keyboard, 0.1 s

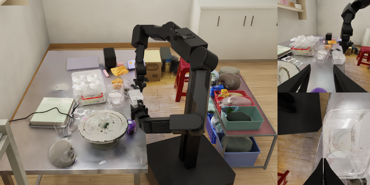R 18 1216 1799, 3 99 -14, -97 -1 -25, 1. L -24 1067 1421, -34 -3 94, 94 0 34, 42. Camera 1278, 0 56 83, 100 0 0

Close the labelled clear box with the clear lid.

R> x1
